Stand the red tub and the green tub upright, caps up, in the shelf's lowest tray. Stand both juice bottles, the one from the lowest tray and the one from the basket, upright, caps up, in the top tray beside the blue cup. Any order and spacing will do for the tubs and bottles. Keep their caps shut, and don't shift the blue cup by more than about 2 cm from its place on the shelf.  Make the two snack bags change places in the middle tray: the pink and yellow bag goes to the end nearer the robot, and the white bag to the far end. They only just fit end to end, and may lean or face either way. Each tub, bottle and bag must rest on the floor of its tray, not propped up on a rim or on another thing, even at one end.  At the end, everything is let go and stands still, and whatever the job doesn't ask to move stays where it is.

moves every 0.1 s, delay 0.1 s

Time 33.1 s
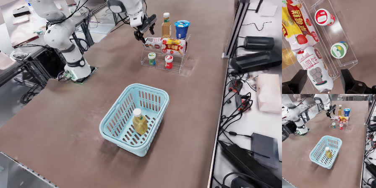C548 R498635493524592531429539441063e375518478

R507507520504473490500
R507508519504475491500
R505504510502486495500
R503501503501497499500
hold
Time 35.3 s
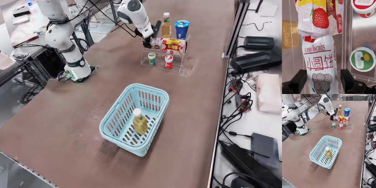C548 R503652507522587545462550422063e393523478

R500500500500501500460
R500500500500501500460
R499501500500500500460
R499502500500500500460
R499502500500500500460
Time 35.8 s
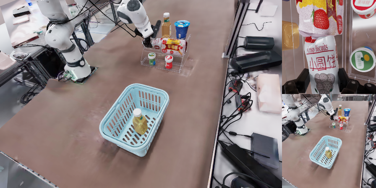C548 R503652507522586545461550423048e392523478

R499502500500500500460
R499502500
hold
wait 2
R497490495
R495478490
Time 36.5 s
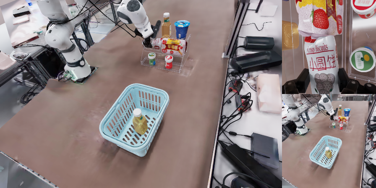C548 R503652507523586545462550423048e391522478

R493468483
R493465481
R488479474
R485488467
R488493459
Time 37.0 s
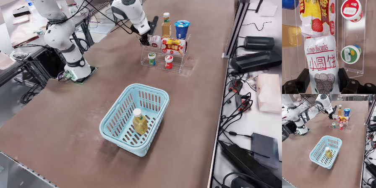C548 R498642496522587545461550423048e383519476

R493494456
R507499454
R519503453
R528507453
R528508452
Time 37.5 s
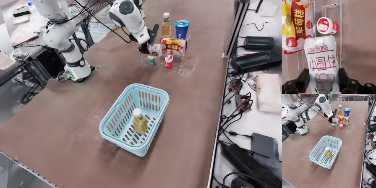C548 R499644472522587545461550423048e386521472

R522513462
R517519472
R511531486
R509536491
R506534497
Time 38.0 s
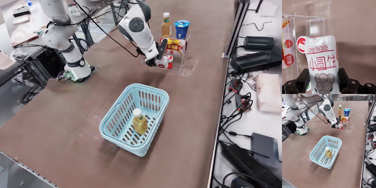C548 R507658457521587545461550423048e401528465

R506528499
R505517500
R505512498
R505507498
R505506499
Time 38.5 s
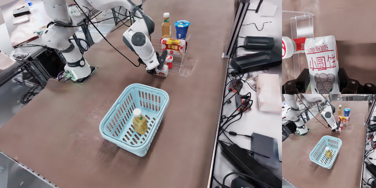C548 R507672456521587545461550423048e410534462

R505502500
R504500499
R504499499
R504499499
R504499499
R504499499
R503499499
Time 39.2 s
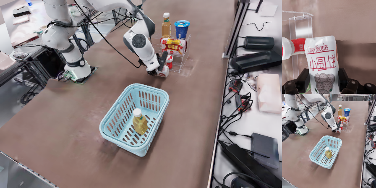C548 R507673456522586545461550423048e411535462

R502498499
R501498499
hold
hold
hold
R500499500500500500514
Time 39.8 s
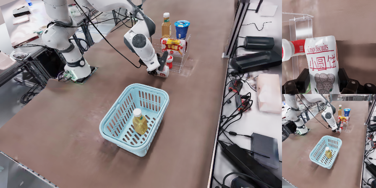C548 R508673456522586545461550423048e411535462

R499499500500500500514
R499499500500500500514
R499499501500500500511
R499500501500500501505
hold
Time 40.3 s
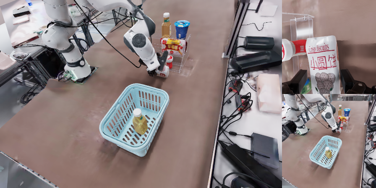C548 R508673456523586545461551423062e411535462

hold
hold
hold
hold
hold
hold
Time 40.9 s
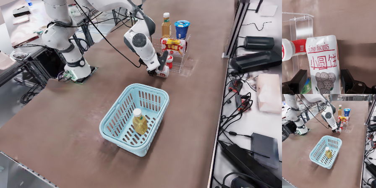C548 R508673456522587545461550423062e410534462

R497489493
R494477487
R491464483
R489461483
R498470486
R508477489
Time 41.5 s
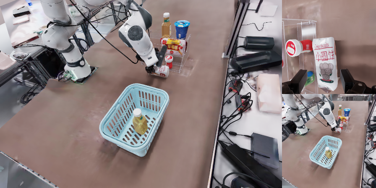C548 R506659449522586545461550423062e404530462

R528486494
R540488495
R555491499
R561492502
R565496510
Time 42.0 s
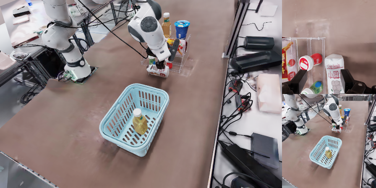C548 R524651446522587545461550423062e411536460

R563501514
R558505521
R553506525
R539505531
R527505533
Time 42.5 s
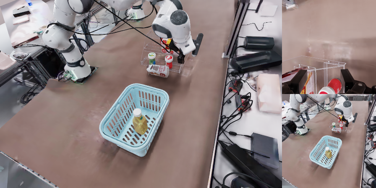C548 R554653458522587545461550423062e428554461

R514503528
R510502522
R504501510
R502500502
R501499497
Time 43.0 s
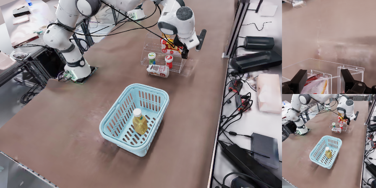C548 R560655469521587545461550422062e432558464

hold
hold
hold
hold
hold
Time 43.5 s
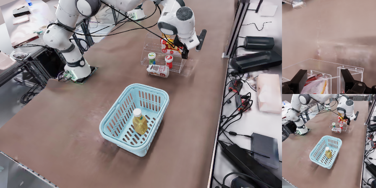C548 R560655469522587545461550423062e432558464

hold
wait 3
R491500505
R483500509
R475499513
R474498513
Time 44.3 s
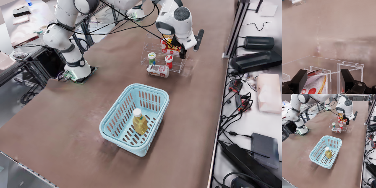C548 R556655471521587545461550423062e430554465

R473501516
R472503519
R471504521
R471504521
R470503518
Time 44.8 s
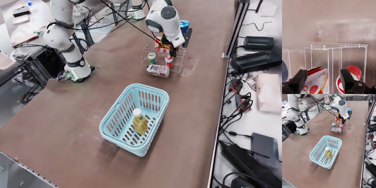C548 R542656480521587545461550422062e421543469

R469501516
R472499513
R475499512
R483500508
R487501506
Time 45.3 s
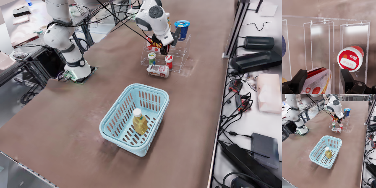C548 R528656488522587545461550422062e413535471

R490500504
R489500505
R493499503
R497499501
hold
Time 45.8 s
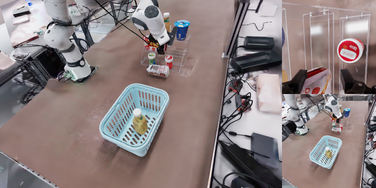C548 R525656489522587545461550422062e409532472

hold
R499492492
R500483484
R494479475499500499500
R489484473499501498500
R479492468498503496500
